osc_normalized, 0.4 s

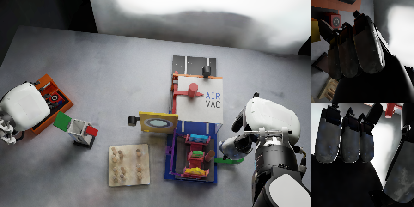R 359 -100 192, 23 70 -68, -92 38 8, 30, tips 46 99 68, 50 43 73, 28 75 5, 41 72 -10, 52 72 -28. L 354 407 76, 4 6 -100, 85 -53 0, 28, tips 36 -97 73, 37 -43 75, 22 -73 10, 36 -72 -4, 50 -71 -18. Camera 163 20 731, 40 9 -91, 21 -98 0

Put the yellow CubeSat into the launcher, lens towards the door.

[0.177, 0.414, 0.183, 0.309, 0.114, 0.100, 0.07, -0.001, 0.014, 0.003, 0.000, -0.016, 0.005, 0.000, 0.000, 0.000, 0.000, 0.000, 0.000, 0.000, 0.000, 0.000, 0.064, -0.242, 0.336, -0.485, 0.186, 0.159, 1.00, 0.000, 0.000, 0.000, 0.000, 0.000, 0.000, 0.000, 0.000, 0.000, 0.000, 0.000, 0.000, 0.000, 0.000, 0.000]
